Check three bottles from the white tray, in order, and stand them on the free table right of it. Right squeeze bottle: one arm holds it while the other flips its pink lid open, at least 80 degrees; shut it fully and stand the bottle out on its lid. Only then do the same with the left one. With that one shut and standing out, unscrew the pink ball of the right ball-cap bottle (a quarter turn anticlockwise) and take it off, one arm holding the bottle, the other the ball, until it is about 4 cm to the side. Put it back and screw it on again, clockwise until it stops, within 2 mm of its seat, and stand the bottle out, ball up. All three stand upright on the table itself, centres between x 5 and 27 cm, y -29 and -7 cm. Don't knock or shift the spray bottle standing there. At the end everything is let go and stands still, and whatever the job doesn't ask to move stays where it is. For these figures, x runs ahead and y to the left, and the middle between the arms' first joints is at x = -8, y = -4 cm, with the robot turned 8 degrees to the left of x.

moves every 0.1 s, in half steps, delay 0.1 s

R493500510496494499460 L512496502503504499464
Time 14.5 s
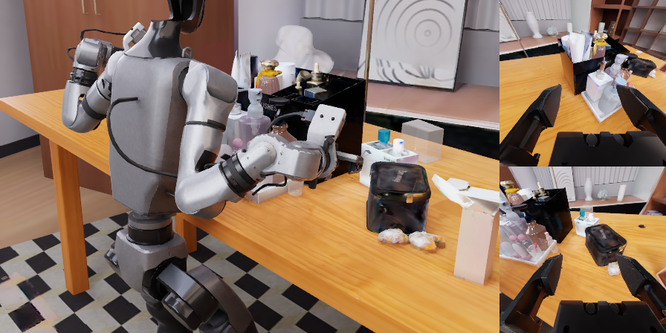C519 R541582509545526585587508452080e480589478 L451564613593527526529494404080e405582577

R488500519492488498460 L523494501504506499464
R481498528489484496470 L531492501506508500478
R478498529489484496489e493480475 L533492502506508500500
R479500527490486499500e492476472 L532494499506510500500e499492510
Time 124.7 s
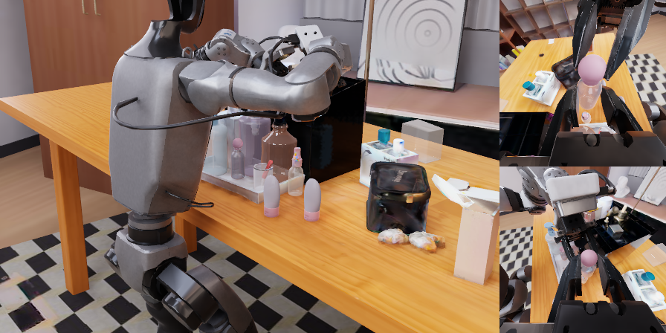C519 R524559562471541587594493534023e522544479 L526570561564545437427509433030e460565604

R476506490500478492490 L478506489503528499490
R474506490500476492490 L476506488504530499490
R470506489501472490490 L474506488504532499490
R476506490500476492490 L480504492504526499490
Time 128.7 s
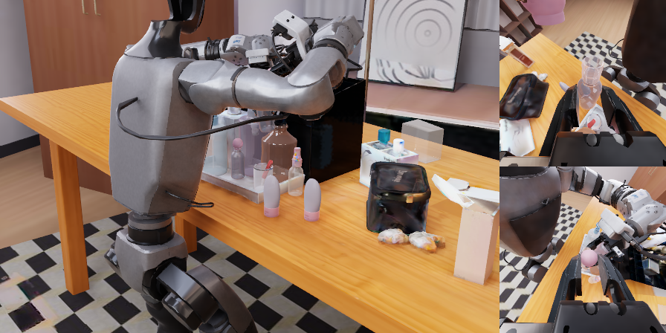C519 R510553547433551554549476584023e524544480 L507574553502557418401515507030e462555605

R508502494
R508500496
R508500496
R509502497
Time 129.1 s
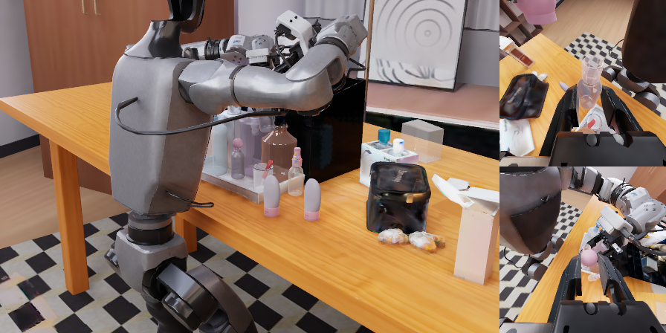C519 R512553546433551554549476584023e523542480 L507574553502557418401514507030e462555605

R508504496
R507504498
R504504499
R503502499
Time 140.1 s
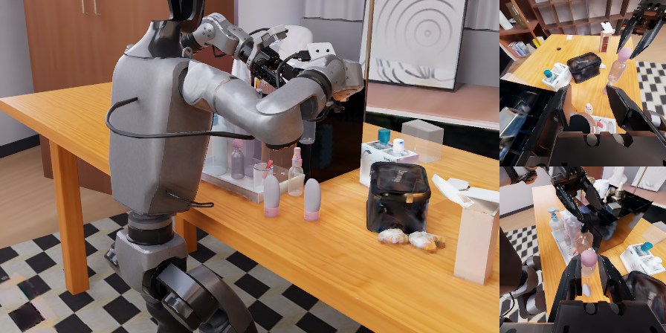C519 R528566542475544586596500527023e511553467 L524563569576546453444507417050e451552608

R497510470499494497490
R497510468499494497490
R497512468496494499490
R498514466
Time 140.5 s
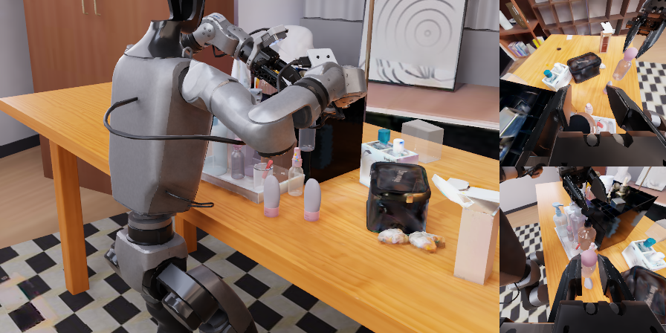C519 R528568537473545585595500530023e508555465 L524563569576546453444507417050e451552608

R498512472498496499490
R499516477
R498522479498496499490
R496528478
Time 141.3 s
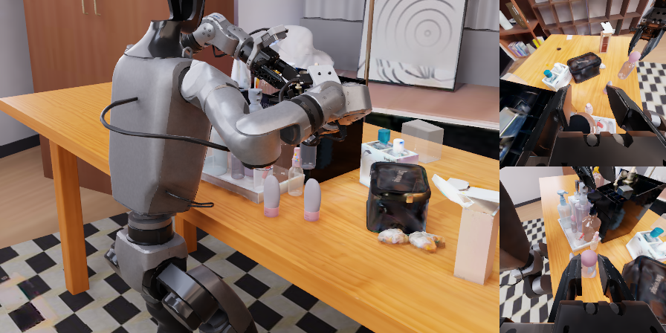C519 R528574529470546584594499534023e503559463 L524563569576546453444507417050e451552608

R496526480e490490493
R496528486e492488493
R496530492
R495530496502496501490
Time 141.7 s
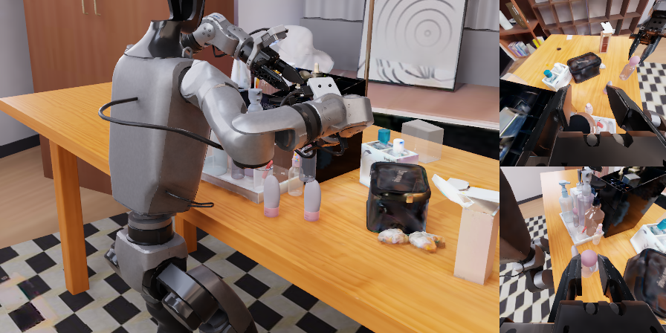C519 R527579525469548582594500535023e502559462 L524563569576546453444507417050e451552608

R496536492
R496536492
R494536492e496500499
R494536492e498496499
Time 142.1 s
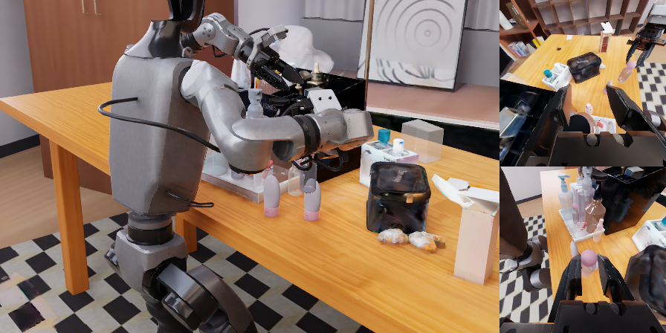C519 R527584524469547582593500536023e501561463 L524563569576546453444507417050e451552608

R494532494
R495530494
R495532494
R495532494
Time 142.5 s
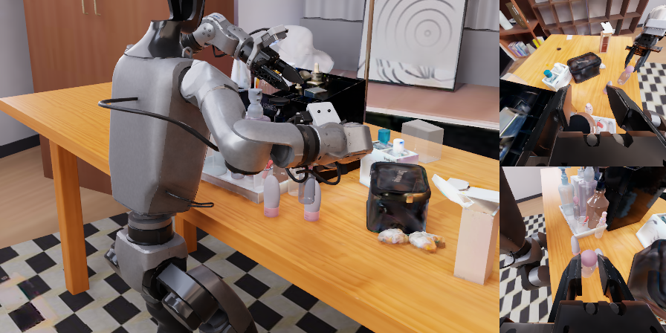C519 R527590523468547582593500536023e501561463 L524563569576546453444507417050e451552608

R493530496e504498501
R493526496e506494502
R495522496499496502490
R494520498
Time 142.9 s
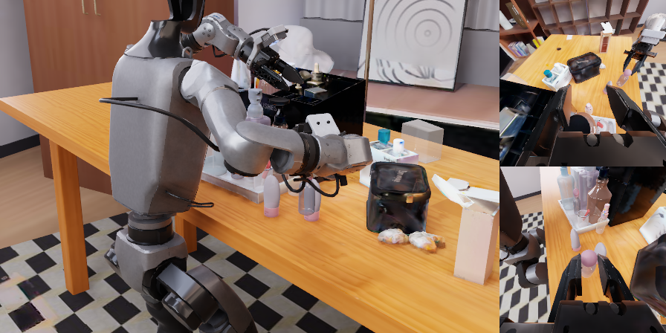C519 R527595522468548582593500536023e501562463 L524563569576546453444507417050e451552608

R494518498
R493520496
R495516496
R494514498e504494499
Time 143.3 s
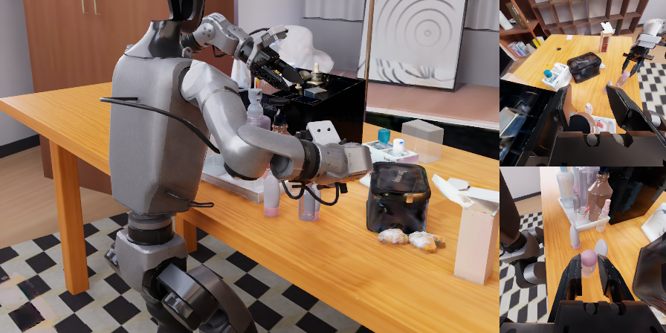C519 R527598522468548582593500536023e501564464 L524563569576546453444507417050e451552608

R492512498e504490499
R494510498
R494508498
R494508498
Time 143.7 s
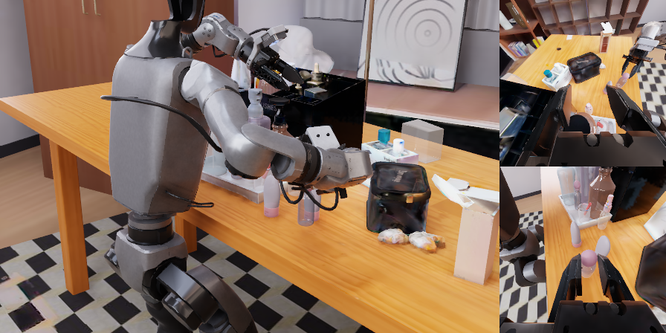C519 R527600521467548581593500537023e502563464 L524563569576546453444507417050e451552608

R494508500
R496510501
R496510501e506494502
R496510501e506494500
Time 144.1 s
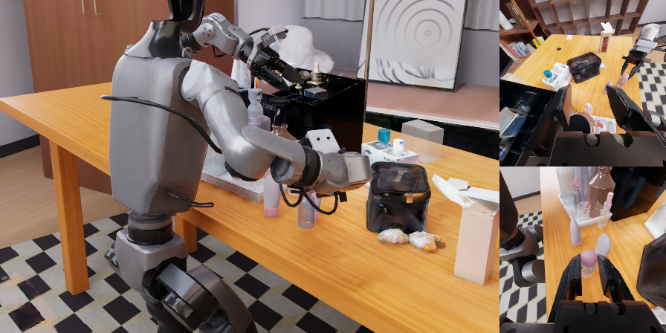C519 R527602521468548582593500537023e502564464 L524563569576546453444507417050e451552608

R494508500
R495508503
R495508503
R495508503
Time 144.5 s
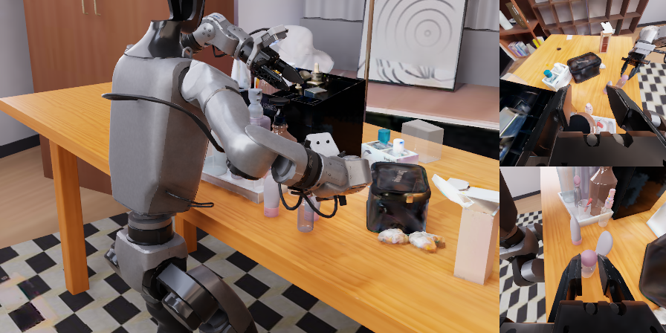C519 R527603521467548581593500537023e503564465 L524563569576546453444507417050e451552608

R494504500
R496502501
R496500501
R496500501
R494500500
R494500500
R496500501
R494500500
R494500500
R496500501
R494500500
R494500500
R494500500
R494504500
R494508500
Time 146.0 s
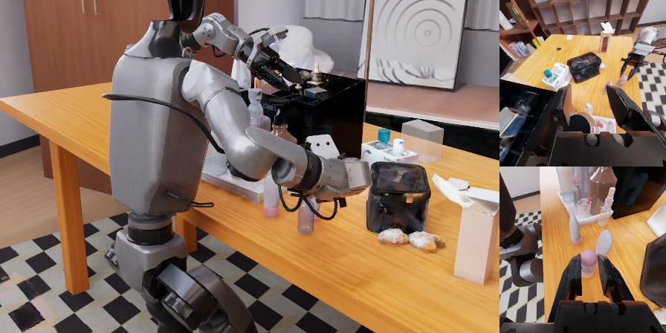C519 R527604521467548582593500537023e503565465 L524563569576546453444507417050e451552608

R496508501
R498504499
R496504499
R496504499
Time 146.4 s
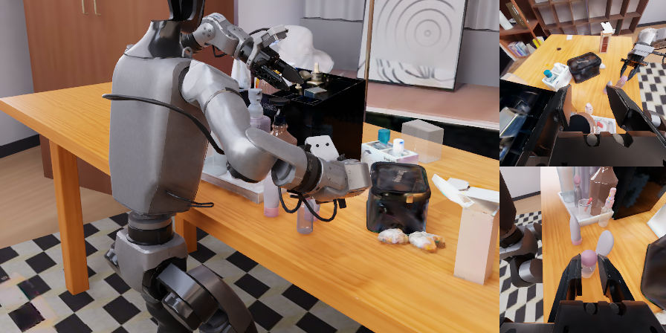C519 R527604522467547582593500538023e503565465 L524563569576546453444507417050e451552608

R496504499497500501525
R496504499497500501525
R496502499499500502517
R496502499
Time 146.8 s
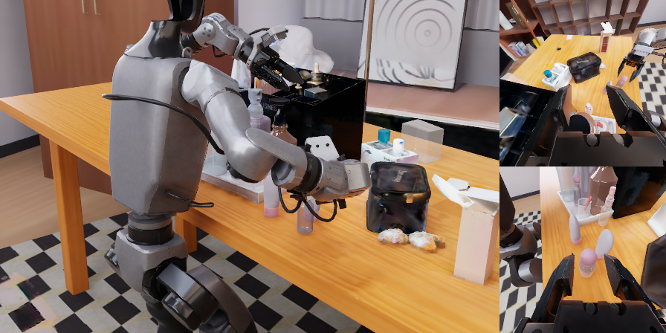C519 R527605521467548582593500537045e503565465 L524563569576546453444507417050e451552608

R496502499
R496502499
R496500501
R497484495507500504500
R499466491512500508500
R504442487522500509500
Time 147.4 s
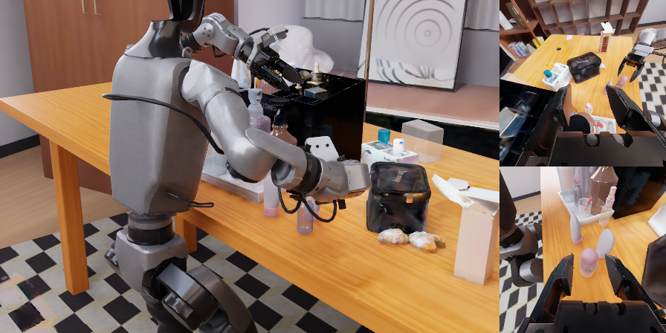C519 R527604521467546582593500537046e503565465 L524563569576546453444507417050e451552608

R507430483528500511500
R509434486527500508500
R508444488522502509500e508478496
R504468493513502506500e508478496
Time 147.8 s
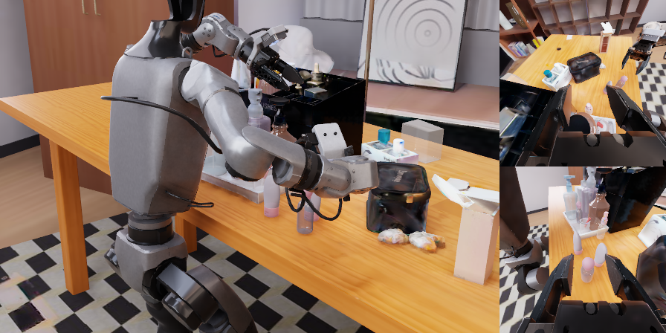C519 R527593519464532588593500538046e502564464 L524563569576546453444507417050e451552608

R503484497505500504500
R500496500
hold
hold
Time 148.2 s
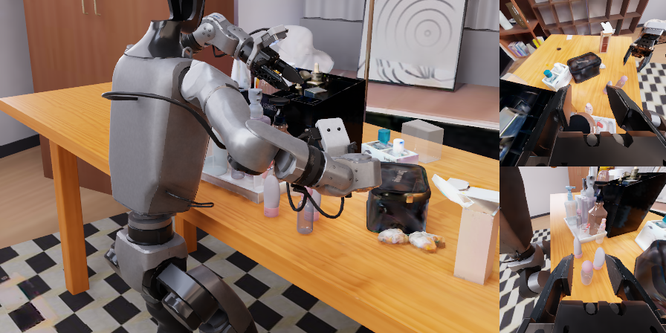C519 R528591518464529589593501538046e503562464 L524563569576546453444507417050e451552608

hold
hold
hold
hold
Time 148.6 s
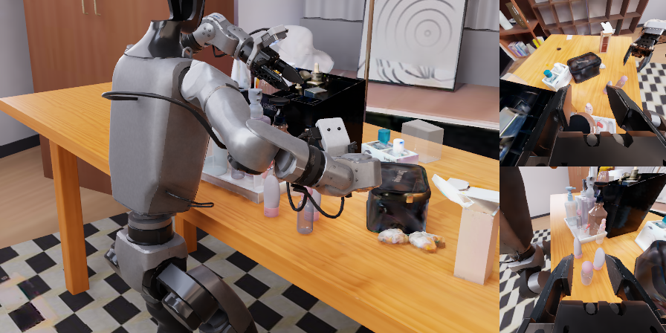C519 R528591518464528589593501538046e503561464 L524563569576546453444507417050e451552608

hold
hold
hold
hold
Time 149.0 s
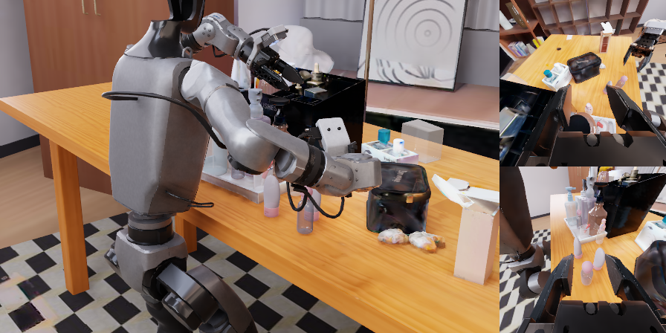C519 R528590518464528589593501538046e503561464 L524563569576546453444507417050e451552608

hold
hold
hold
hold
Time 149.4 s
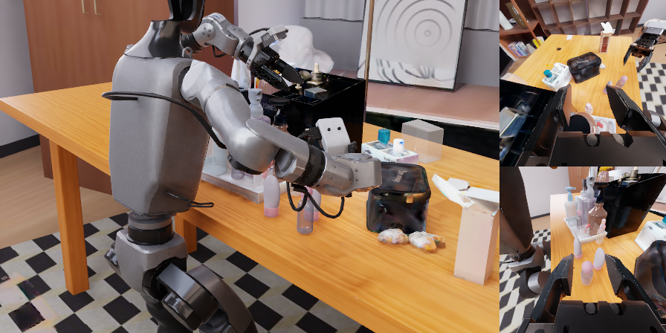C519 R528590518464528589593501538046e503561464 L524563569576546453444507417050e451552608

done
